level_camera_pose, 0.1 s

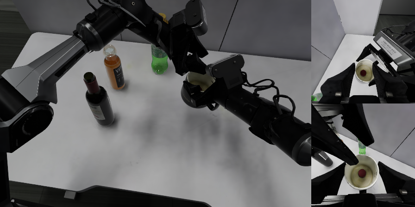R 121 475 353, -42 46 78, 88 1 47, 85. L 113 415 361, 78 63 -5, -4 -2 -100, 46. Camera 689, 0 86 50, 100 0 0
R530619338458546578588501547085 L528604340578563495496498400046

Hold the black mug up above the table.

R530614338457542580588500548045 L528604340578563495495498400046
